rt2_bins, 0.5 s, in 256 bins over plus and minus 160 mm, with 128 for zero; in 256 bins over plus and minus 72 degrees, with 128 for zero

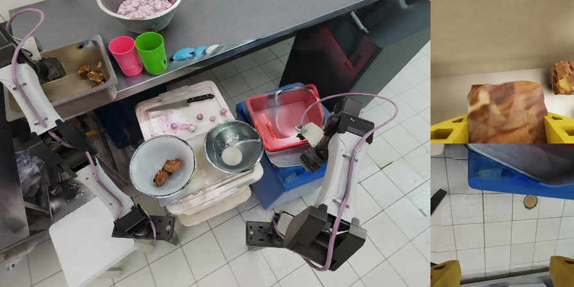R 211 -330 182, 15 -13 -98, 56 -80 19, 60. L 425 545 283, 63 23 -74, 43 -90 8, 43. Camera -100 -28 840, 46 3 -88, 6 -100 0

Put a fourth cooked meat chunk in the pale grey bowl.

0 128 128 128 128 128 128 94 63 63 175 124 131 142 255
